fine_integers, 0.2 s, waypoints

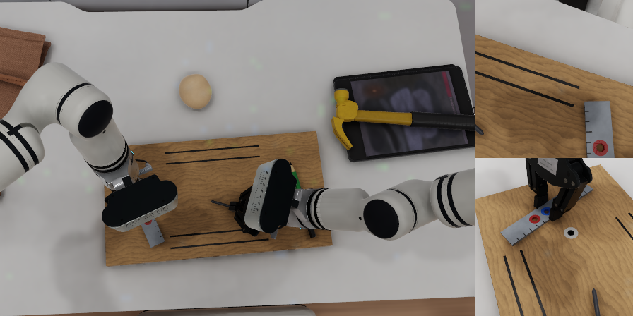R 280 -20 34, 17 55 -82, 96 -29 0, 3. L 284 143 36, -19 -8 -98, -40 92 0, 26. Camera 150 13 853, 26 -4 -97, -3 -100 4
27958,-1952,3384,-21620,-16011,-6865,311,28366,14346,3565,5970,-28704,625,2580

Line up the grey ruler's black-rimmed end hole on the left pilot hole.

27903,-1956,4453,-21611,-16034,-6859,0,28371,14376,4074,5974,-28703,630,1158
